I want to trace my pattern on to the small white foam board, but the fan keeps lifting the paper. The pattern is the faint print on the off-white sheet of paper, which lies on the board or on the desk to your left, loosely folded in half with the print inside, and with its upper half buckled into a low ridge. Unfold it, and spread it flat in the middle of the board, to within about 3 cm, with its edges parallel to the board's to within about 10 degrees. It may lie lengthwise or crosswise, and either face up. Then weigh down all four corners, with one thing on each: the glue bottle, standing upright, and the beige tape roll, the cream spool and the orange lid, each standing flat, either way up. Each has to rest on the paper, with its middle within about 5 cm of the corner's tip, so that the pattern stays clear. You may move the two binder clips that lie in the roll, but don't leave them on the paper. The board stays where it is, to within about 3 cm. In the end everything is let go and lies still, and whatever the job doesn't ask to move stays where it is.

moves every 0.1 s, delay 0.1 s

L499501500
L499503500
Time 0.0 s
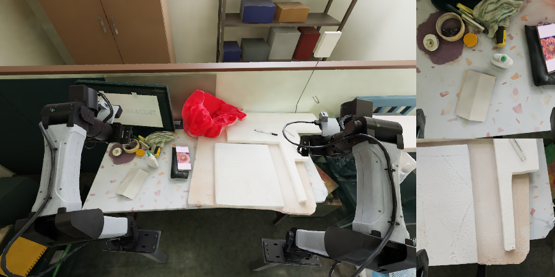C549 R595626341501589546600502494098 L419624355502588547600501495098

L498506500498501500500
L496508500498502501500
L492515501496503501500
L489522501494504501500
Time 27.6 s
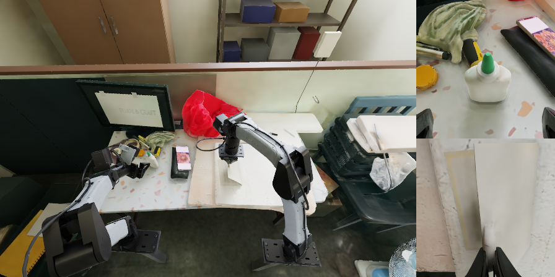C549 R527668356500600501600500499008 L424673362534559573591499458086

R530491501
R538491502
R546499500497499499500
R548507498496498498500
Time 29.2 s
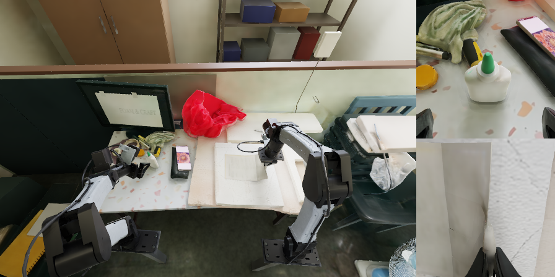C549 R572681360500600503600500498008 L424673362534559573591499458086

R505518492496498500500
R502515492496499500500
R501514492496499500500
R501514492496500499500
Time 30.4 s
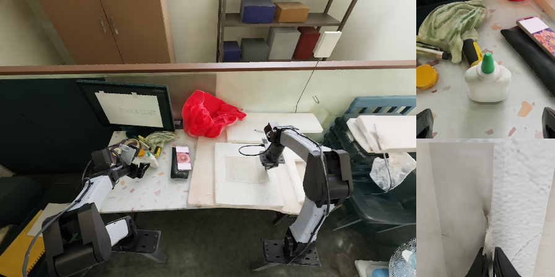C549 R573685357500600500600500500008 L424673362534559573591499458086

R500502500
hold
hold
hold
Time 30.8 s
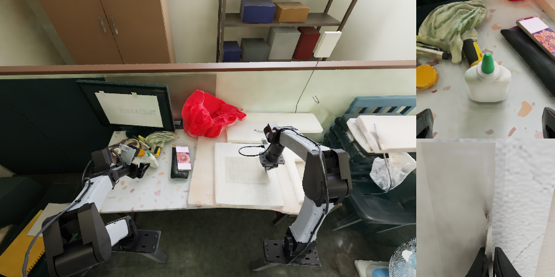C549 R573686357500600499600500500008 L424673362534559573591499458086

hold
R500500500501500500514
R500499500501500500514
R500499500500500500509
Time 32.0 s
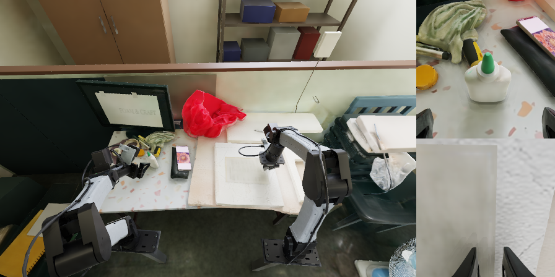C549 R573686357500600499600500500021 L424673362534559573591499458086

R500489501
R500482504
R499475507504500500500
R501463508505500501500 L500501500
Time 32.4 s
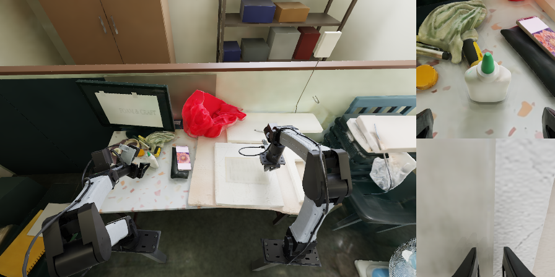C549 R573683356501600496600499500021 L424673362534559573591499458086

R503453505506500501500 L500502501
R511440501514501501500 L502506503500499500500
R518432497521502501500 L503510504499498499500
R526423489525502501500 L504518506497496499500
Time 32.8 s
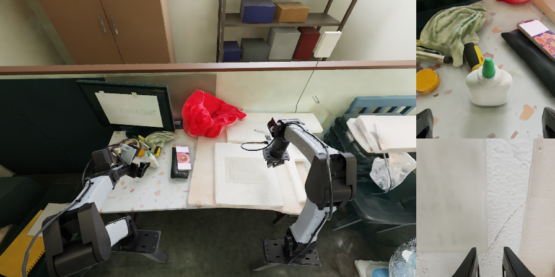C549 R576669354500600502600500498021 L425673363535558574590501457086

R530422483524502501500 L504523508497494499500
R531427480523501501500 L504525510496493499500
R529429482522500500500 L503526510495492498500
R524435485521499500500 L501523511496493498500
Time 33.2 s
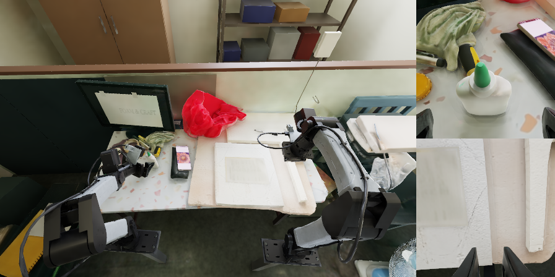C549 R587647346502597525600500493021 L428679367533557575591501459086

R519441487519498500500 L501520512496494499500
R514452489516497501500 L501518512496495499500
R511459492514497501500 L501516514496496500500
R506469494511497501500 L500513513497496500500
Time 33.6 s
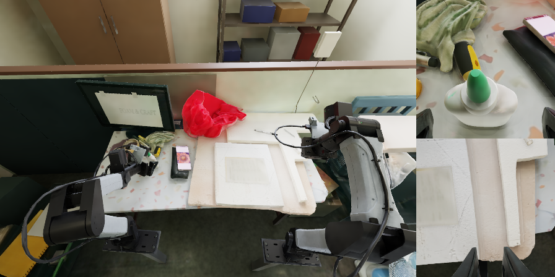C549 R594632342503592539600501491021 L430685370532559574592499461086

R502475496509497500500 L499508514499496500500
R499482497506497500500 L497500513501497501500
R498486499505498500500 L495497510501497501500
R498488499505499500500 L495494509501497501500
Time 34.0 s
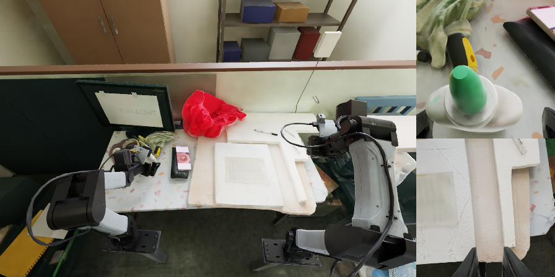C549 R595628341502590543600501493021 L431688372532561573592498461086

R498489499505499500500 L495493509502497501500
R498489499505499500500 L495493509502498501500
R498489499505499500500 L495493509
R499490500504499500500 L496495507
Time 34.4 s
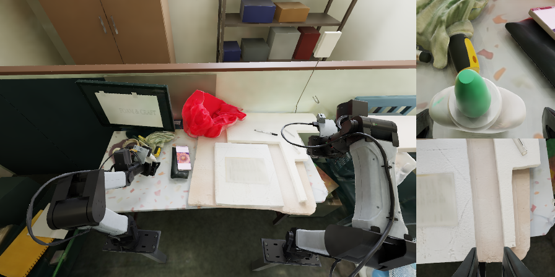C549 R594627341502590544600501494021 L431687373531560574593499462086

R500493501 L497498504
R500497501 L498499502
hold
hold
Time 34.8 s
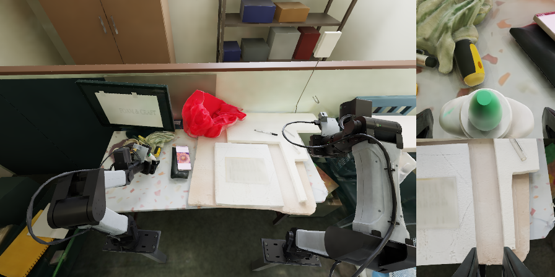C549 R594626341501589546600501494021 L430687374530560574593500463086

hold
hold
L500500500500500500464
L500500500500500500464
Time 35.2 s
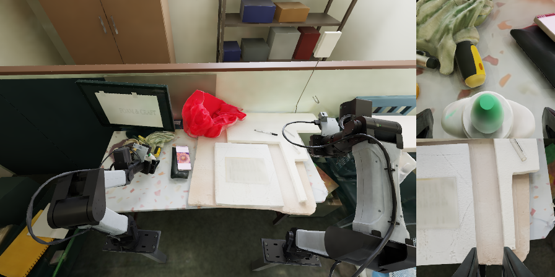C549 R594626341501589546600501495021 L430687374530560575593500463067

L500500500500500500483
L500500500500500500493
L500500500500500499494
L500500500500500500494
L501500500500500500504
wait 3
L500499500
L500498500
L500494500
L500490501
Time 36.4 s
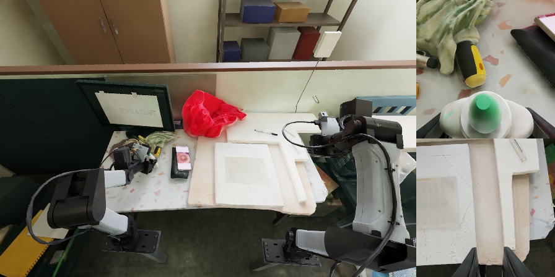C549 R594626341501589546600501494021 L430687374530560574593499463057

L500482501
L500474502
L500459504504500500500
L500449505505500501500
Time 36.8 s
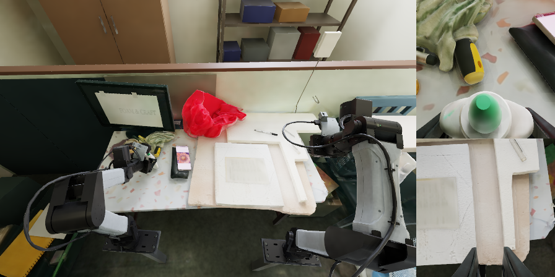C549 R594626341501589546600501494021 L430683373530563572593497464057

L508448504505501501500
L517452504505502501500
L537460503504504501500
L550465503504505500500
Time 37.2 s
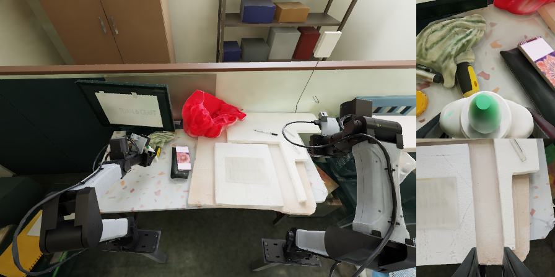C549 R594626341501589546600501494021 L436670374532562572592498461057

L564468504503505500500
L569471504503503500500
L568476505502502500500
L563484506501501500500
